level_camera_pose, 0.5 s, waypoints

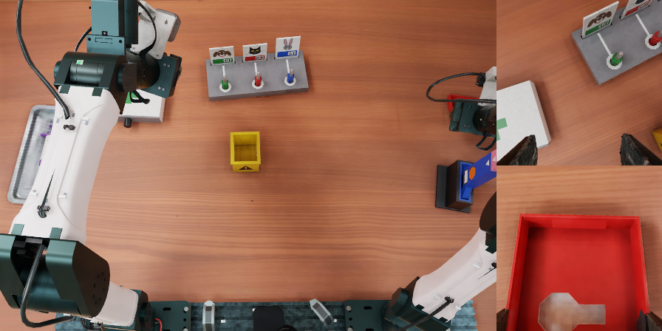R 479 863 399, 8 88 46, 99 0 -16, 68. L -154 667 408, 21 81 54, 93 0 -36, 48. Camera 897, -1 95 32, 100 1 0
R620716350508588546599500484068 L461667352521581554593500464048

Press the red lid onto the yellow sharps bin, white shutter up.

R617703349504589546599504483057 L502679342574560530538499408096
